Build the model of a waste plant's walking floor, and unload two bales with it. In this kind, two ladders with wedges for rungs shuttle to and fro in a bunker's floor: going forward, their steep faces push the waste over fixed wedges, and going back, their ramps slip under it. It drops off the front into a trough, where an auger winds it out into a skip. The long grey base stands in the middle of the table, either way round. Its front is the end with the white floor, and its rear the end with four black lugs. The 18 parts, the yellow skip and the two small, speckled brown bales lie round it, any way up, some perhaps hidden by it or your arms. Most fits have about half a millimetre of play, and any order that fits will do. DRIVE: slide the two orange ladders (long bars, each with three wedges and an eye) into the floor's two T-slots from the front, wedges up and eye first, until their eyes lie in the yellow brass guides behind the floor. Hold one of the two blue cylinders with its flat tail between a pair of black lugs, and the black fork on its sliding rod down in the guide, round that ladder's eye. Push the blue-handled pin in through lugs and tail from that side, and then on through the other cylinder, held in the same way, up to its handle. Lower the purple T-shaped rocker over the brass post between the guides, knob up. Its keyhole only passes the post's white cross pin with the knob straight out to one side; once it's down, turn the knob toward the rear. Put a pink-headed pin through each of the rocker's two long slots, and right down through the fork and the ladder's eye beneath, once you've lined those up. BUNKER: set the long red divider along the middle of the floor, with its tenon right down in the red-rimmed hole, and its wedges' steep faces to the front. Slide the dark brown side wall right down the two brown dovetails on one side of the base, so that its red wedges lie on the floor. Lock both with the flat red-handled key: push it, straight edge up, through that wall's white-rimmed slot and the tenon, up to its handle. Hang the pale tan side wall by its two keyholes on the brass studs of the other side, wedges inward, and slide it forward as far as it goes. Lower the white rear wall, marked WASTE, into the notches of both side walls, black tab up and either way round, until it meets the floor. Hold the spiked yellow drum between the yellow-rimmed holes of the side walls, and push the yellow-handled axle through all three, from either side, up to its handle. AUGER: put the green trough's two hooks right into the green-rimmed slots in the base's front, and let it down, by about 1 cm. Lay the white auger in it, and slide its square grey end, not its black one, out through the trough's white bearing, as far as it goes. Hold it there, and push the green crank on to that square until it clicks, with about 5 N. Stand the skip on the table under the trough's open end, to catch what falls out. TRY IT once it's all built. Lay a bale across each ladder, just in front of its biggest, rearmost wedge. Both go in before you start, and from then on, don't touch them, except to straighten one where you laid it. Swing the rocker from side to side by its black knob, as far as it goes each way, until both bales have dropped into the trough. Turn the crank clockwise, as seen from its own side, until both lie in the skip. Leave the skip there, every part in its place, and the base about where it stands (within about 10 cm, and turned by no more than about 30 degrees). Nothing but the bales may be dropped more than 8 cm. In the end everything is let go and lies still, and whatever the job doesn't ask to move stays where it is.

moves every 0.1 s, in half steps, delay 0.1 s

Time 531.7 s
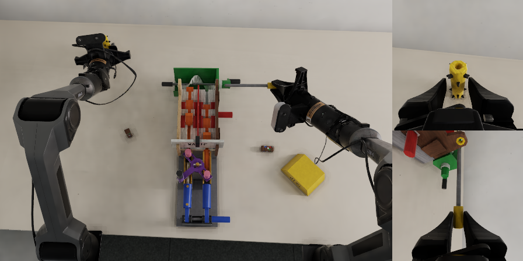C568 R549678358451543576500413549016 L426701409490549587599499512037

L502506496
L502504498
hold
L500502498500500500472
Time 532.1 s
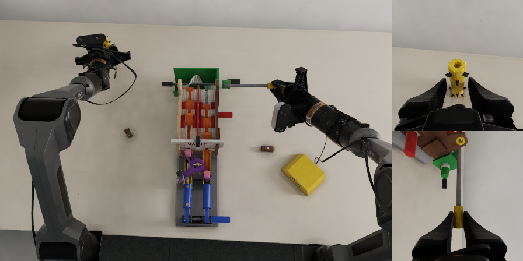C568 R549678358451543576500413549016 L426701409490550586599500511037

L500500500500498500472
L500500500500498500484
L500500500500500500488
L500500500500500500488
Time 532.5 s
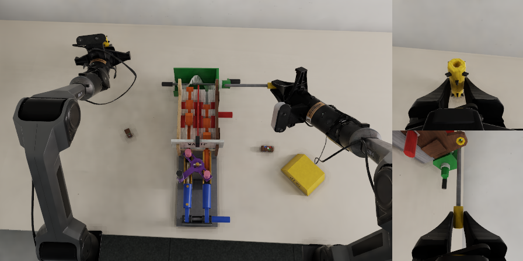C568 R549678358451543576500413549016 L425701408490550586599500511022

L502500500500500500488
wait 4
L500484500
L500468498
L502456498
L504442500502500498490
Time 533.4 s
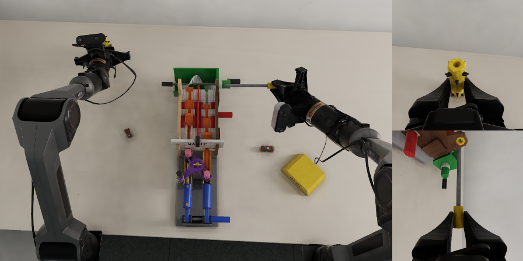C568 R549678358451543576500413549016 L425701408489551585599501512022

L526434499503500484490
L548432499500500470490
L568436496498498458490
L580442494495498452490
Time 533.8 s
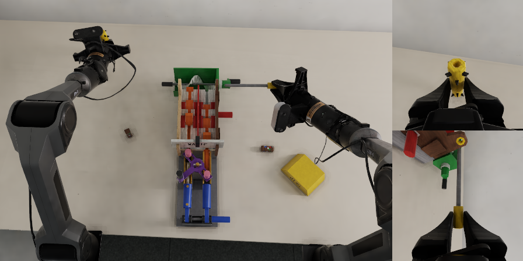C568 R549678358451543576500413549016 L429694408493553585599492513022

L584446490493498450490
L583450488491496450490
L583452484489496452490
L583452482489496452490
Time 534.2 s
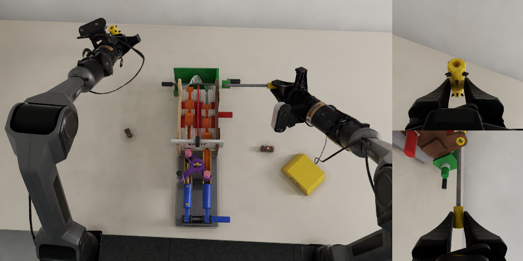C568 R549678358451543576500413549016 L441688406505558581593468517022

L583452478487494453490
L581452476485492451490
L579452472483492451490
L578454468481492453490
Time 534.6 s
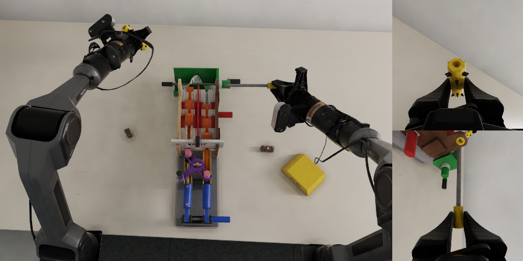C568 R549678358451543576500413549016 L454684402517562576582448525022

L578454464480490455490
L578454462478490455490
L576454458474488457490
L572454454474490461490
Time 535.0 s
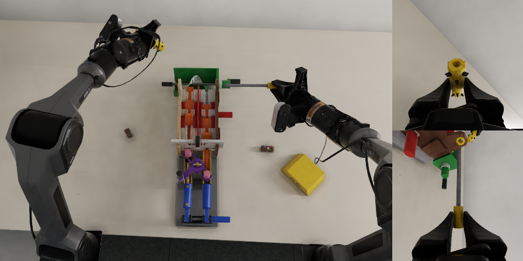C568 R549678358451543576500413549016 L466679397528567569565434538022

L569456450472488461490
L567456448470488464490
L565458446470486466490
L563458443468486468490
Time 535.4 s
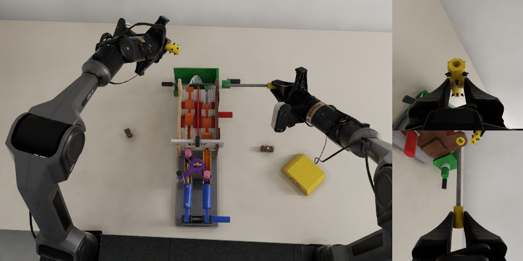C568 R549678358451543576500413549016 L477675389537571560547430554022

L559458439466484470490
L557458437464484472490
L555460433465482474490
L552462431465482474490
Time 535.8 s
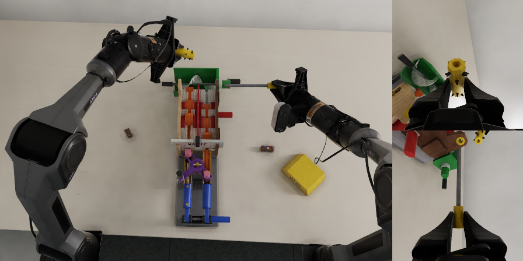C568 R549678358451543576500413549016 L486671380544575549530436571022

L548464429463482476490
L542466430463482480490
L529472450473486485490
L526478453477488489490
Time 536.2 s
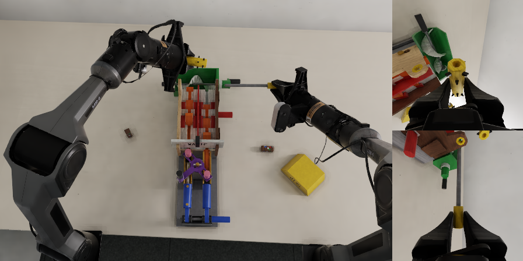C568 R549678358451543576500413549016 L494667369548579538515450585022

L522482457479488491490
L520484457479488491490
L516484463484490493490
L511494473488494497490
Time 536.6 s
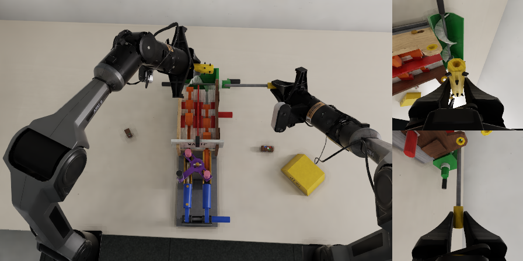C568 R549678358451543576500413549016 L497666363550581532506460592022

L507502482492498498490
L503508486
L503512488496498498490
L503516486
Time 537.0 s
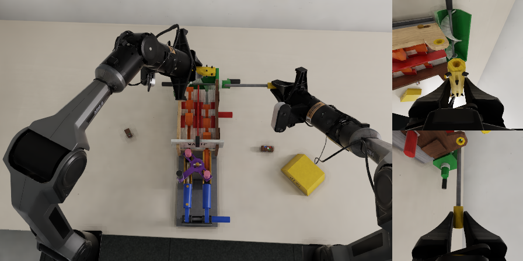C568 R549678358451543576500413549016 L498667361550582530504464593022

L505516488496498498490
L506510492
L506502494
L504500496
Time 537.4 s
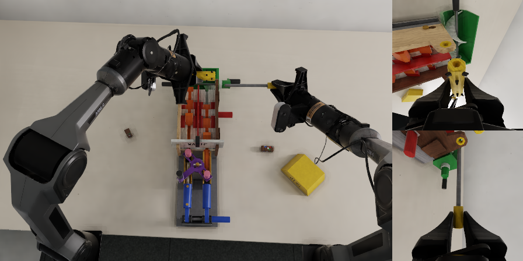C568 R549678358451543576500413549016 L498669360550582528503466594022

L504500496
L504500496
L504500496
L502500496
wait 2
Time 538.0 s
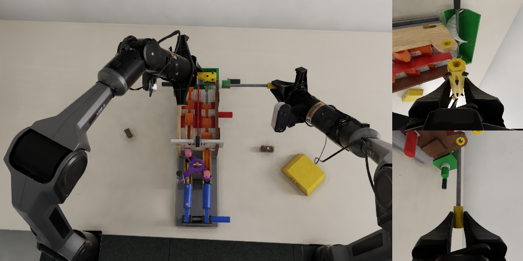C568 R549678358451543576500413549016 L499670359550582528503466594022

L500496500
L500496500
L500496500
hold
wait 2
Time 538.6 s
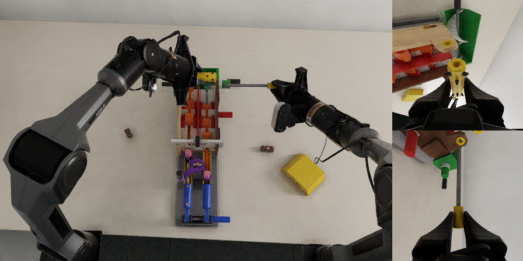C568 R549678358451543576500413549016 L499669359550582528503466594022

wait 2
L500504500
L500510500
L502514500
L502516498
L502512500
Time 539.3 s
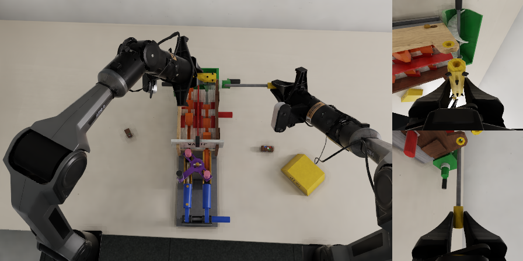C568 R549678358451543576500413549016 L499670359550582528502466594022

L500510500
L500506500
L500506500
L500504500
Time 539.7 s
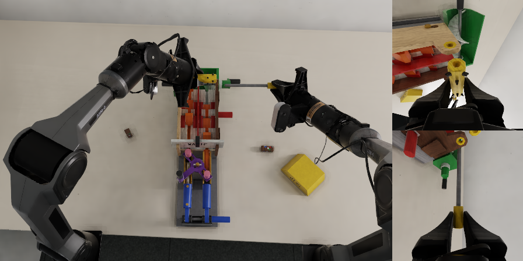C568 R549678358451543576500413549016 L499671359550582529501466594022

L500504500
L500504500
L500504500
hold
hold
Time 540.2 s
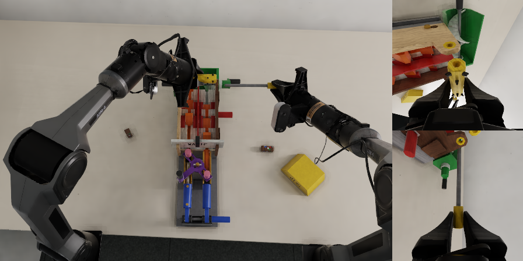C568 R549678358451543576500413549016 L499671359550582528502466594022

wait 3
R494498500 L500508500
R490496501 L500514500
R484496501 L500518500
R484496501 L500522500
R490496503 L500522502
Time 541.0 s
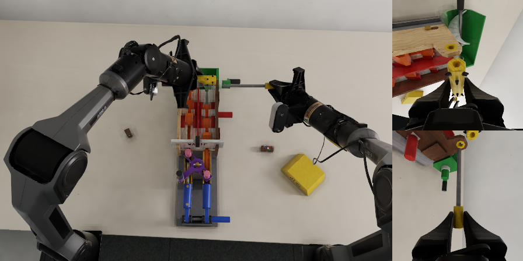C568 R547678358451543576500413549016 L499673359550582528503466594022

R496496502 L500520502
L500514502
R502498502 L500508502
L500504500
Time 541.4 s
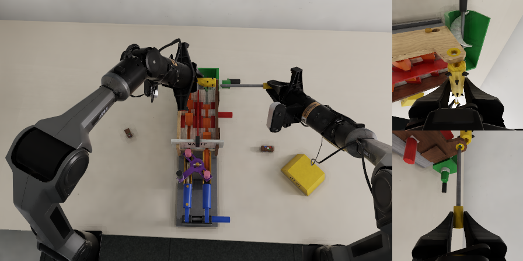C568 R546678358451543576501413550016 L499675359550582528503466594022

hold
hold
hold
hold
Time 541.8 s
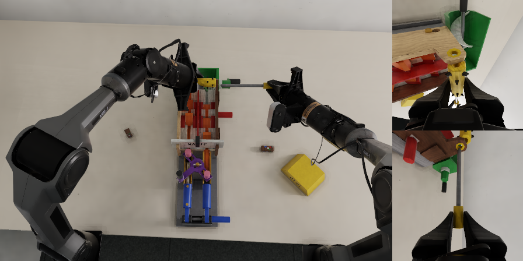C568 R546678358451543576500413549016 L499676359550582528503466594022

R498498502 L500506500
R494496504 L500510502
R492496504 L500512502
R490496505 L500512502
R488494505 L498512502
R488494505 L498512502
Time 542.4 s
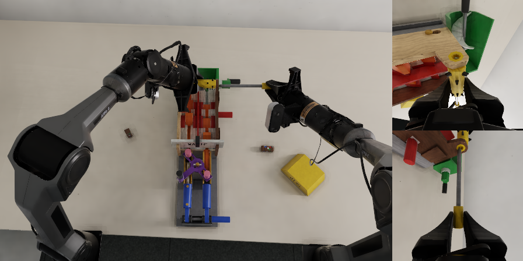C568 R545678358451544576500413550016 L499678359550582528503466594022

R492494504 L498508502
R494494504
R496496504
R498496504
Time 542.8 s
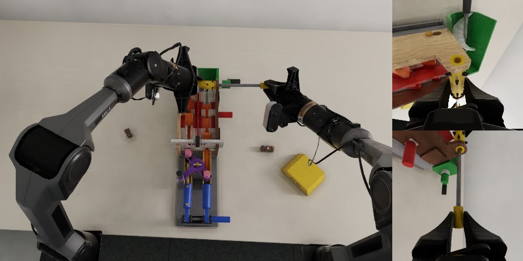C568 R544678358452543576501413550016 L499679359550582528503466594022

R498496502
R498496502
R498496502
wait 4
R498500500 L500496500
R496500498 L500494500
R496500498 L500494500
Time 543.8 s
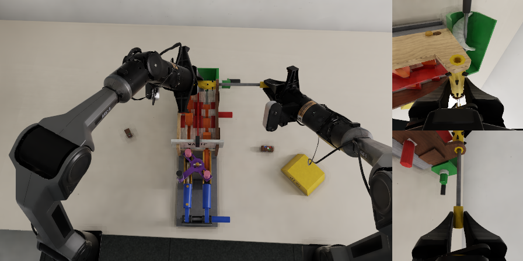C568 R544678359451543576500413549016 L499679359550582528503466594022

L500494500
L500494500
L500494500
L500496500
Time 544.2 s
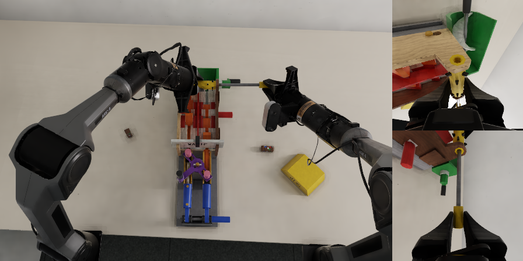C568 R543678359451543576500413549016 L499679359550582528503466594022

L500496500
L500496500
L500496500
L500496500
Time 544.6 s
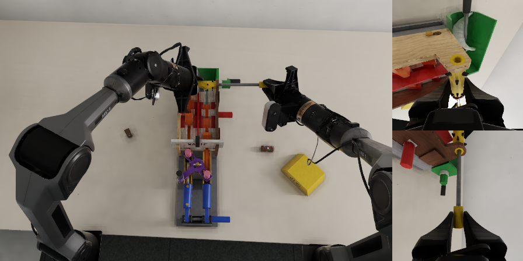C568 R543678359451543576500413549016 L499679359550582528503466594022

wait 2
L500496500
R500502500 L500494502
R498502498 L500496502
R496502498
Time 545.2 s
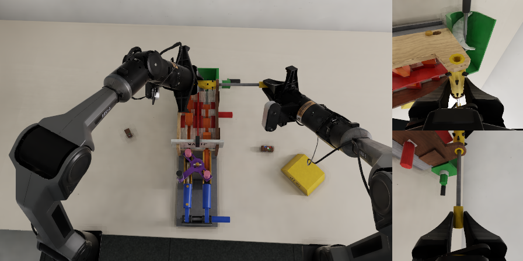C568 R543678359451543576500413549016 L499679359550582528503466594022

R494502498
R494502498
R490502499
R488502499
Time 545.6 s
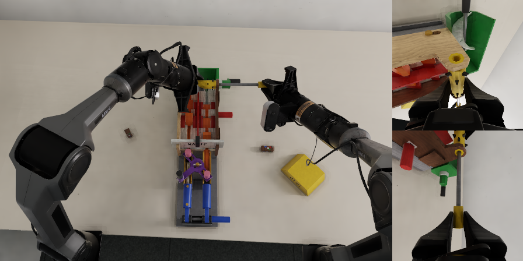C568 R542678359451543576500413549016 L499679359550582528503466594022

R488502499
R488502499
R492502500
R494502500
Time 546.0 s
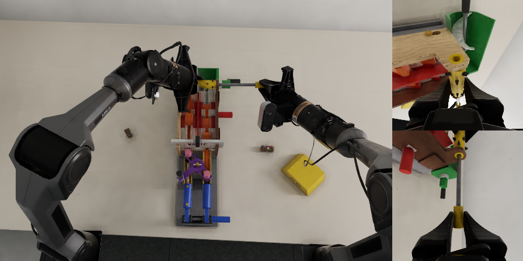C568 R541678358451543576500413549016 L499678359550582528503466594022

hold
hold
hold
hold
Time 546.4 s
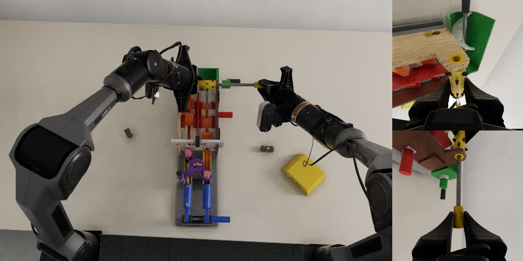C568 R540678358451543576501413549016 L499678359550582528503466594022

R492502500500498500508
R486502501
R478502501
R472502501
R468502504
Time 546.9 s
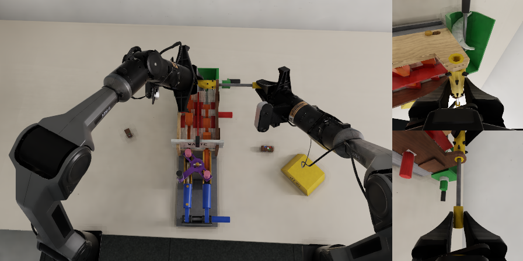C568 R538678358451543576501413549016 L499679359550582528503466594022

R468502504
R472502505
R482502505
R484504505
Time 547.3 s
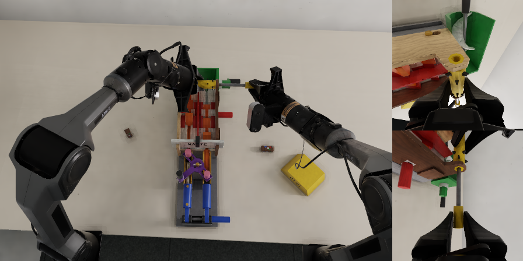C568 R534678358451543576500413549016 L499679359550582528503466594022

R484504505
R480504505
R480504505
R484504505
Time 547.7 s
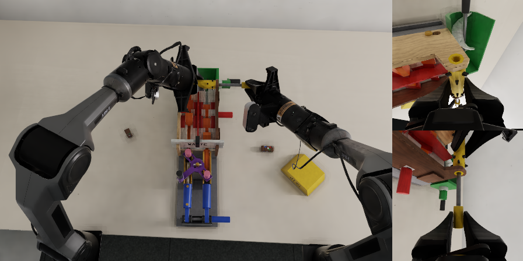C568 R531678358451543576500413549016 L499679359550582528503466594022

R490504505
R492504502
R492504502
R492504502
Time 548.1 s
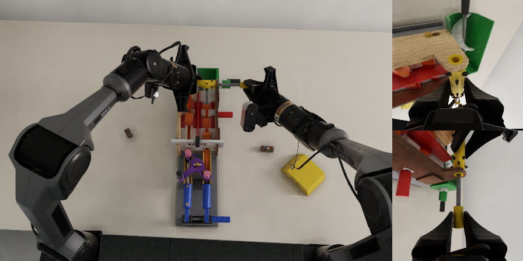C568 R531678358452543576501413549016 L499679359550582528503466594022

R494502502
R496502502
hold
hold
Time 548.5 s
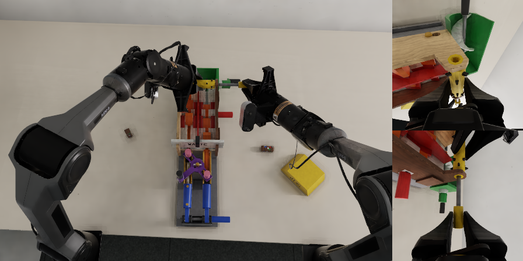C568 R530678359451543576500413549016 L498679359550582528503466594022

hold
R488502501500498500500
R476500499
R466500500
R466500500
R478502499
R482502499
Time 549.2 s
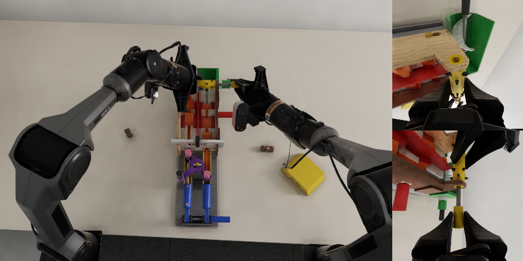C568 R524678359450542575500413549016 L499679359550582528503466594022

R484502499
R486502499
R488502501
R488502501
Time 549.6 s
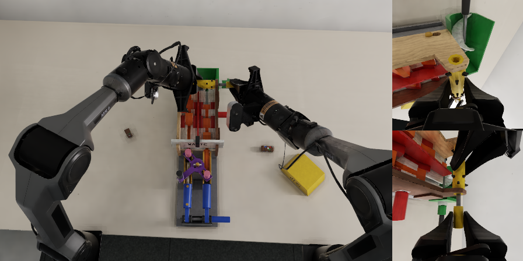C568 R521678359450542575500413549016 L499679359550582528503466594022

R488502499
R486502499
R490500499
hold
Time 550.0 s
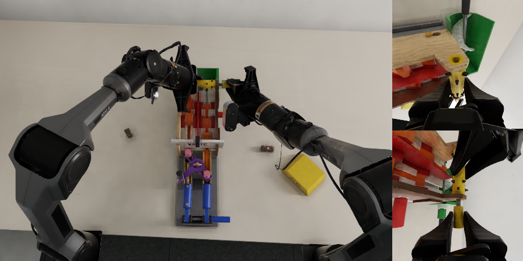C568 R519678359450542575500413549016 L499679359550582528503466594022

hold
hold
hold
R498502500
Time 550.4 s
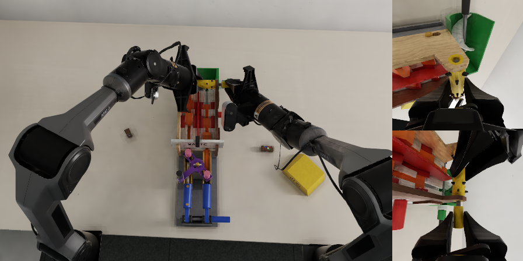C568 R518678359450542576500413549016 L499679359550582528503466594022

R494502500
R490502501
R488502501
R486502499
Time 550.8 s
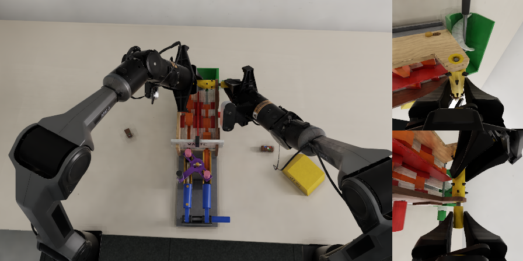C568 R518678359450543576500413549016 L499679359550582528503466594022

R486502499
R488502499
R492502500
R496502500
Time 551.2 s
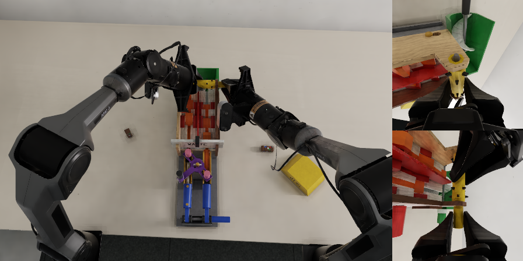C568 R516678359451543576500413549016 L499679359550582528503466594022

R496502498
R496502498
R496500500
R496502498
R496500500
hold
R496500500
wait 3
R498500500500498502514 L500498500500500500514
R498500498500498502514 L500500500500500500514
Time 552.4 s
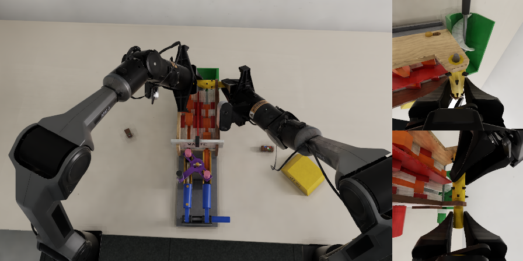C568 R516678359451543576500413549019 L499679359550582528503466594023

R504500500500500502508 L500500500500500500510
R510496501
R510496501
R510496501
R510498501
R508498502
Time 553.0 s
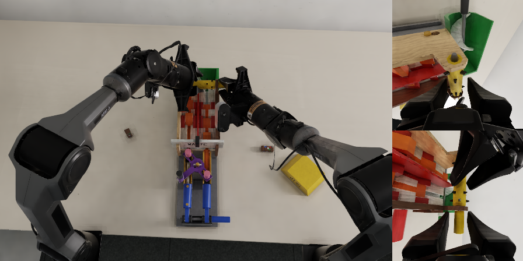C568 R514678359449543575499413549029 L499678360550582529502466594034

R508500500
R508500500
R508500500
R506500500
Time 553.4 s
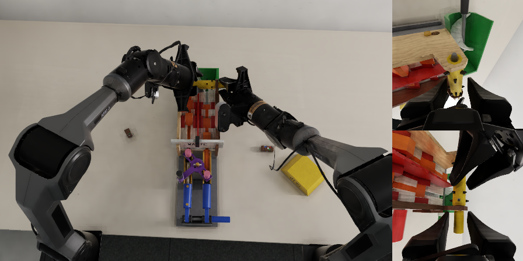C568 R515678359449543575500413549029 L499678360550582529502466594034

hold
hold
R500496500
hold
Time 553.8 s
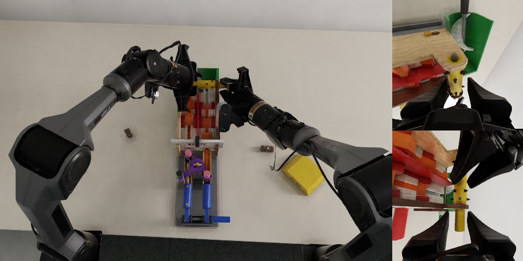C568 R515679359450543575500413550029 L499678360550582529502466594034

hold
hold
hold
R500500500500500500540 L492486494500500500483
R500500498500500500540 L485470491502500500483
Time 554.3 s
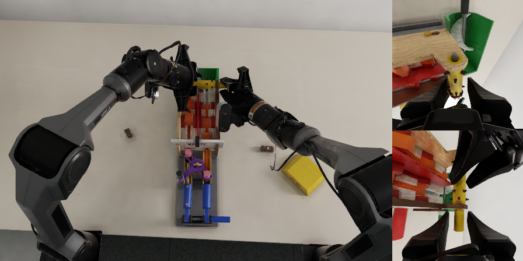C568 R515678359450543575500413549036 L499678359550582528502466594030

R500500498500500500540 L477462487502500500490
R500502498500500500525 L471456490502498500495
R500504498498500500512 L463444480500498498495
R500510498 L456432470498498496495
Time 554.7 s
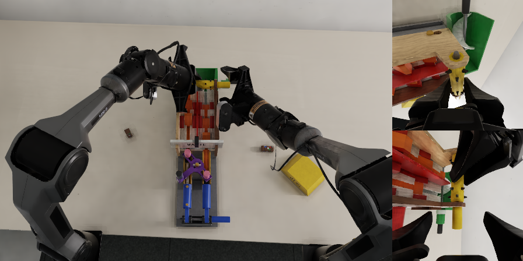C568 R515677359449541576500412548087 L497677358550582528502467594022

R505502488 L455420450491498484505
R513496477 L456408434487498475500
R513494479 L479408441493504476500
R517486477 L496396432492506466500
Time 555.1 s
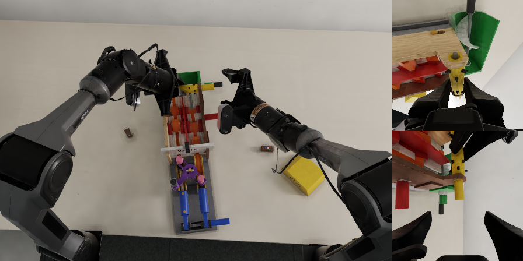C568 R516678357449543575500413549088 L486677353549584522492479597022

R521482473 L508380425494506458500
R534486470496506498500 L512366421495504448500
R527492481496506498500 L523370441504506456500
R535496482490510497500 L531356442507506450500
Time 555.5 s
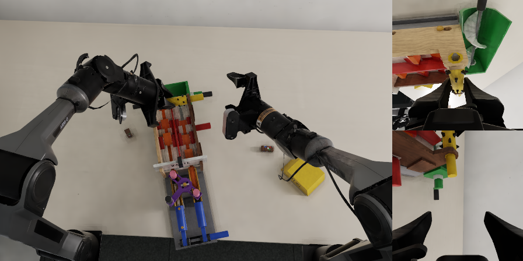C568 R519675352450543575500413550088 L480676343557581513486494599022

R526498491492508496500 L536358464514506457500
R518498495494506498500 L537362480518506463500
R532510496486512497500 L535352472516502455500
R530508496488512497500 L533362476516500457500
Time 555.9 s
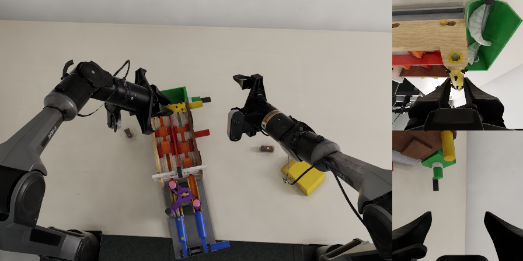C568 R523675351454547575501415553088 L481669338566574511485498599020

R548516495480520495500 L520384465506496454500
R556522493474524493500 L496432462494494458514
R568528490468532492500 L488438455490494454500
R571528488466534494500 L492454464492496468494
